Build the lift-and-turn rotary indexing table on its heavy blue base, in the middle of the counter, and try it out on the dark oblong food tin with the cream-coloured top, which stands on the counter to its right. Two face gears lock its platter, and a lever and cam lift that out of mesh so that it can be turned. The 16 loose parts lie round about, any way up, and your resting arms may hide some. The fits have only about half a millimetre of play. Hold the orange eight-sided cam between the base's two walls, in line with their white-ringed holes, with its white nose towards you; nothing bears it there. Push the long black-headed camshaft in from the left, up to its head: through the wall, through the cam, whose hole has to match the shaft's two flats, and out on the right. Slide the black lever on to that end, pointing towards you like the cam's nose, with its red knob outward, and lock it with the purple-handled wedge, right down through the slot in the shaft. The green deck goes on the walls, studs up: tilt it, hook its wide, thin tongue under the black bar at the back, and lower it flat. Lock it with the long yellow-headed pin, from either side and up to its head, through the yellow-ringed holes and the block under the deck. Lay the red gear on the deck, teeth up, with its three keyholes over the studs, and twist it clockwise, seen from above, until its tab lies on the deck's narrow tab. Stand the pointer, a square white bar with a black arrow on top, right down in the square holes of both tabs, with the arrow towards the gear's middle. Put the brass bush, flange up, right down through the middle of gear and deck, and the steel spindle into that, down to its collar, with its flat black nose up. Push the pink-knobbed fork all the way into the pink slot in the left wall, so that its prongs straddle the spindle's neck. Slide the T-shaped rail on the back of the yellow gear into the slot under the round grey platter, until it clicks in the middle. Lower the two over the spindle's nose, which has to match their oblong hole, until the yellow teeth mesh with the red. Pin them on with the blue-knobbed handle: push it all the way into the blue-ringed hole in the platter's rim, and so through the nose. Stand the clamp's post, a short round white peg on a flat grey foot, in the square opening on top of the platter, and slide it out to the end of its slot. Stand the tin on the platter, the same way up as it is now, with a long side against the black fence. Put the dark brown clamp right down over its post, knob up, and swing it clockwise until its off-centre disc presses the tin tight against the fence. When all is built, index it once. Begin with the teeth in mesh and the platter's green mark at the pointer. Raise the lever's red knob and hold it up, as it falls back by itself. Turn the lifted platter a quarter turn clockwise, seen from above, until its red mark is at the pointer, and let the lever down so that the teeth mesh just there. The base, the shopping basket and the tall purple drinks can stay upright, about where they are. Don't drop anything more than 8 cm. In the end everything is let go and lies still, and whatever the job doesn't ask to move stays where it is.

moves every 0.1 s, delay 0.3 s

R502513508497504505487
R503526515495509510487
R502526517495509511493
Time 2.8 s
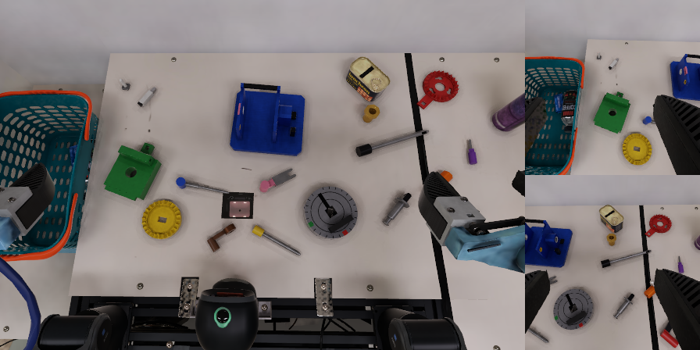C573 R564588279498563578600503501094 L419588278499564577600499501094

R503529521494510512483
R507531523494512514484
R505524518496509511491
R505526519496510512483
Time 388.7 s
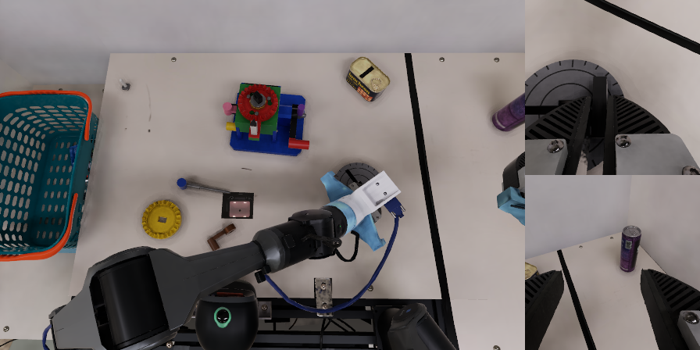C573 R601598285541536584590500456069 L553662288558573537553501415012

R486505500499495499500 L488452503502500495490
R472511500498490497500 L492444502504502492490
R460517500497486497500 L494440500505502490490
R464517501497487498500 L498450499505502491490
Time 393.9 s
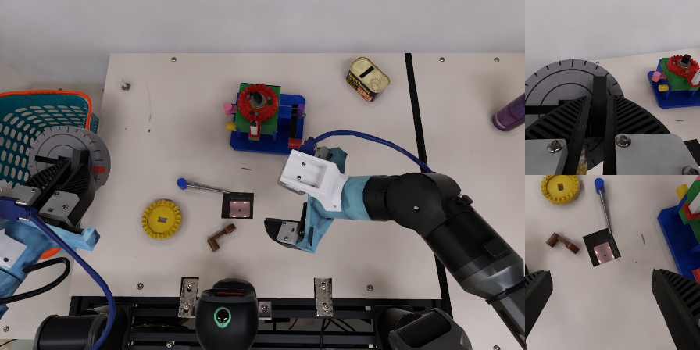C573 R505633285440577520538506592089 L430607286517544588598501481012

R465517493497483495500 L461479504509483503490
R464518493498483495500 L460479504509483504490
R461519493498482495500 L458479503508483504490
R474514494499487496500 L470478503508489504490
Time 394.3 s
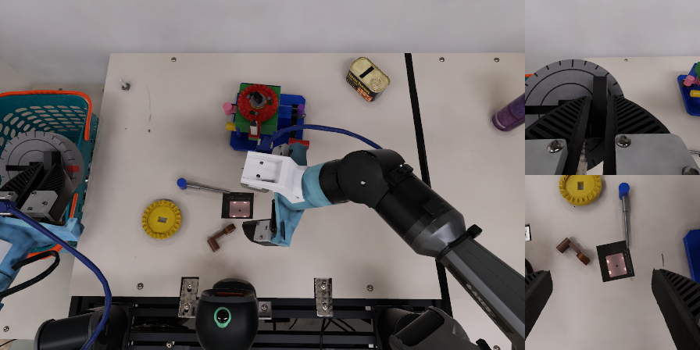C573 R493637284441580507522508597089 L420609286501545589600502499012

R475514494499488496500 L469477503508489504490
R471515493500487496500 L465477504507489503490
R464518493500485496500 L459479505506487502490
R472515493500487497500 L466479505505491503490
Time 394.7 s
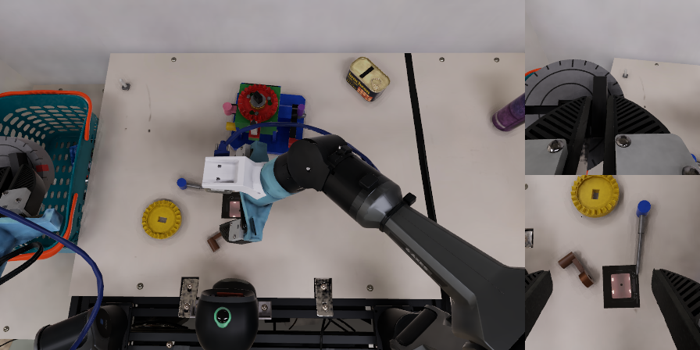C573 R479643284444583497505507600089 L408609285483544588598503518012

R479513494500490498500 L465477504506492503490
R483511495500491498500 L461475503505491503490
R483511495500491498500 L455475503505489502490
R487509494500493498500 L462476503504491503490
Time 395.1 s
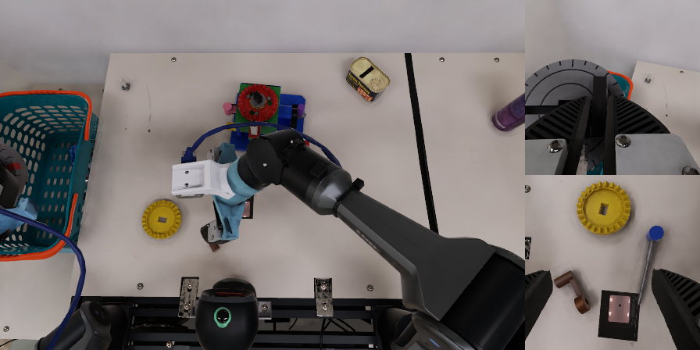C573 R468647283447584491493506600089 L397609284472544585595501531012

R483511494500492498500 L476479503504495504490
R476513494501490498500 L488480503504498505490
R482511495501491498500 L493480504505499505490
R483512494501492498500 L495481504505499504490
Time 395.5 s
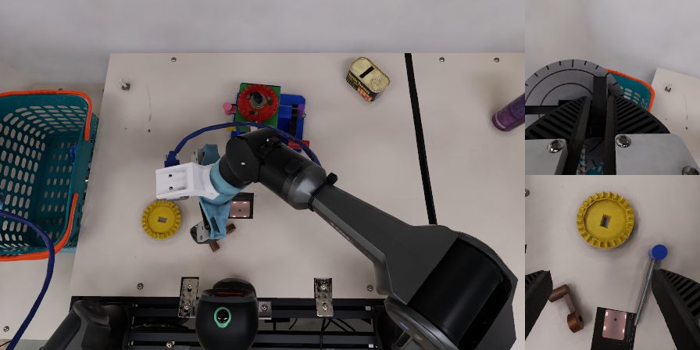C573 R462649283448584489487505599089 L387607284464545582592499540012

R484511494501492498500 L494481504505499504490
R483511494501492499500 L494481504505499504490
R490509494500494499500 L494483503504499504490
R492508494500494498500 L495488501502499503490
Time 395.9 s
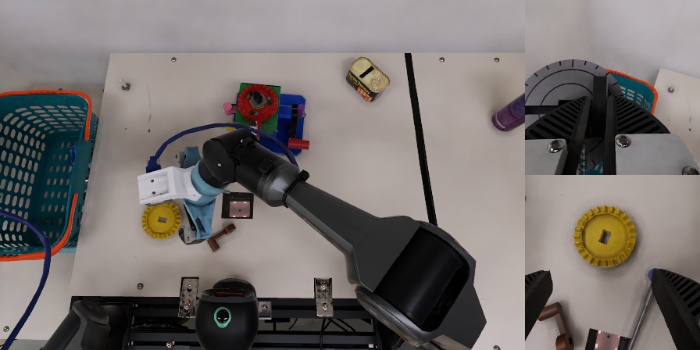C573 R454652282449585487479503598089 L385607284464545582591500541012

R493507495500495498500 L497495500
R492507495500495499500
R494507495500495499500
R495507495500495499500
